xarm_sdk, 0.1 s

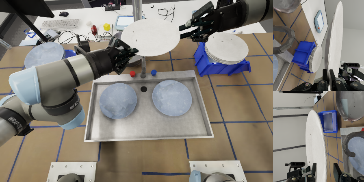R 594 -175 395, 4 94 -33, -9 -32 -94, 32. L 515 9 390, 59 -74 -32, 30 -17 94, 7. Camera 227 -10 687, 41 4 -91, -2 -100 -6
right.set_servo_cartesian([594.3, -174.6, 395.4, -109.3, 4.1, -3.9])
right.set_gripper_position(307)
left.set_servo_cartesian([515.2, 9.3, 389.6, 109.1, 7.2, 41.1])
left.set_gripper_position(64)

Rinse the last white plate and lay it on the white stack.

right.set_servo_cartesian([594.8, -159.7, 389.1, -109.2, 4.0, -4.1])
right.set_gripper_position(274)
left.set_servo_cartesian([515.2, 9.3, 389.7, 109.0, 7.2, 41.2])
left.set_gripper_position(0)
